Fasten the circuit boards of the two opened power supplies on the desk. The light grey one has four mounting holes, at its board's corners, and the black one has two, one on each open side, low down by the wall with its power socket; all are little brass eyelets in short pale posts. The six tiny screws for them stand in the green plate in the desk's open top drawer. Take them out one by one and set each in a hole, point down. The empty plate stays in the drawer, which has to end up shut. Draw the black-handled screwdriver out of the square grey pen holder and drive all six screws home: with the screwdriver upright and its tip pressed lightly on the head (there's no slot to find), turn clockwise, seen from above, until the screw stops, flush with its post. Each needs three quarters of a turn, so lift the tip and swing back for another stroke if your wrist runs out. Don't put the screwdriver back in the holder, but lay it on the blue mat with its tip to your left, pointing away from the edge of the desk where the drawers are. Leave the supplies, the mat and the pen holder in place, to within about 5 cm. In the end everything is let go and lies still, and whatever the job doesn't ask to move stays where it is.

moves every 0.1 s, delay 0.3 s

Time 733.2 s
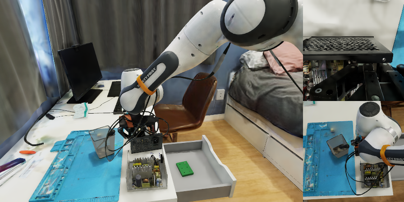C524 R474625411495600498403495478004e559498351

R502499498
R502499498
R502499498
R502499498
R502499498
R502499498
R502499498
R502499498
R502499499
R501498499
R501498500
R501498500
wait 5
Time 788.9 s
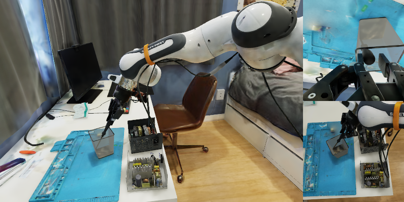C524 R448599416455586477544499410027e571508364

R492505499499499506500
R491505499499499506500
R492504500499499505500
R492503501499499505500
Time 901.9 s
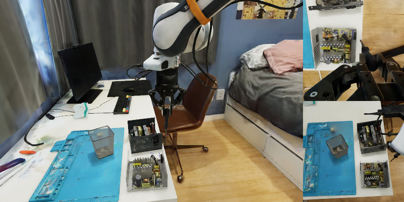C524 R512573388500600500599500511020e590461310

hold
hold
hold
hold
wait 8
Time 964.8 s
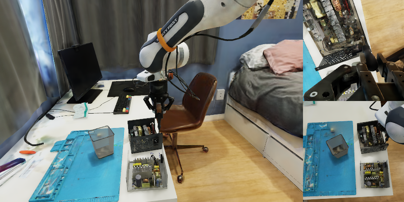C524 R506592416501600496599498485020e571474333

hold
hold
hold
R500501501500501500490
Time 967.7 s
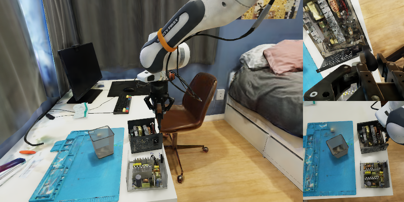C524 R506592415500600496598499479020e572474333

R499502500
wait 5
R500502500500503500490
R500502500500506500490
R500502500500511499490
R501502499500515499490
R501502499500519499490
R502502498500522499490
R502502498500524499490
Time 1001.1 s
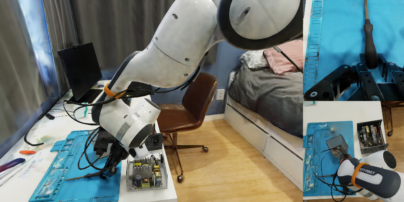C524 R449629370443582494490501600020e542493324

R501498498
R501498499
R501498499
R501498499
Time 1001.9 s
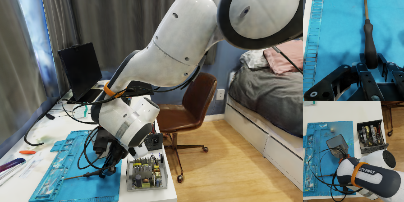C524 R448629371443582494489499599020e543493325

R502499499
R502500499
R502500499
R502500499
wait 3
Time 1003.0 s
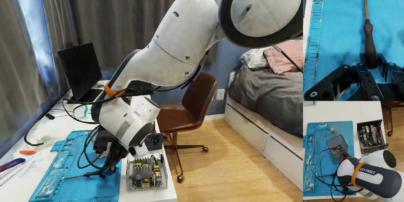C524 R449628370443582494489500599020e543493325

hold
hold
hold
hold
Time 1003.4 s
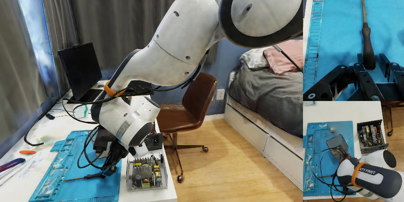C524 R449628370443582494489500599028e543493325

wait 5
R499498500
R499495500
R504478500
R509461501
R517446501500500501540
R524437500500500501540
R532434498499500501540
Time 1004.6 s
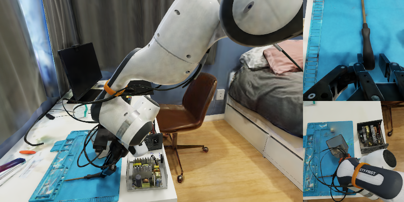C524 R449626371444582494489500599028e544491324

R538434496498499500540
R542435494497499500537
R544435494497499500528
R533454492497499501520
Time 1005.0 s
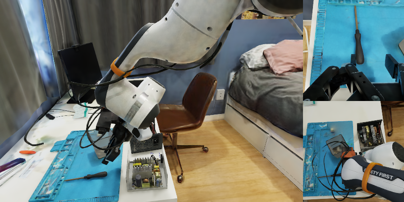C524 R454609374443582496490498599052e553481321

R522473490497499501511
R512490490
R505500493
R501503496
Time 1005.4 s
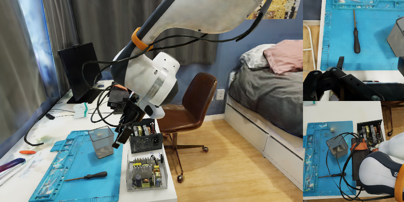C524 R463593375443582496490498600081e566470316

R499501497
R498500499
R498499500
R498499502
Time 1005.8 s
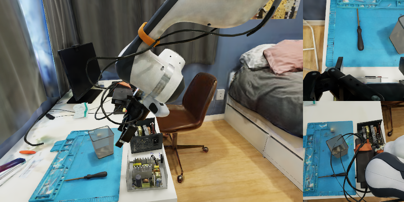C524 R467591372443582494490500599084e570468315

R498499502
R498499502
R498499502
R498499502
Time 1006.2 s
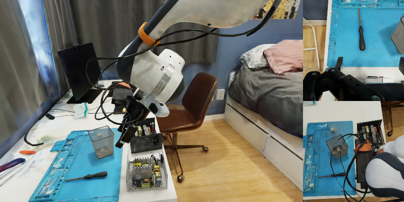C524 R467591372443582493489501599084e570468315

R498500501
hold
hold
hold
hold
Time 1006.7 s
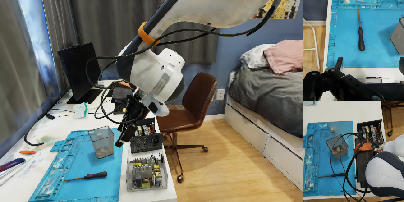C524 R466590372443582493489500599084e570468315

hold
hold
hold
hold
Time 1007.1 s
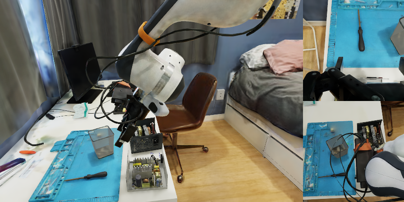C524 R466590372443582493489500599084e570468315

hold
hold
hold
hold
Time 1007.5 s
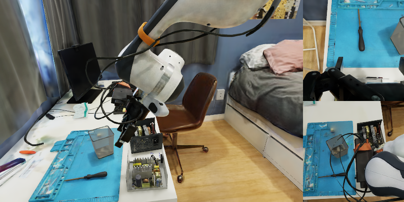C524 R466591372443582493489501599084e570468315

hold
hold
hold
hold
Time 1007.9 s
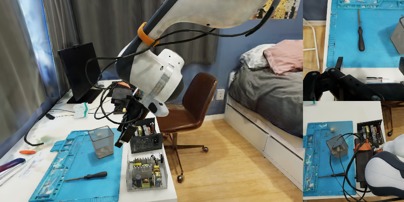C524 R466591372443582493489500599084e570468315

done
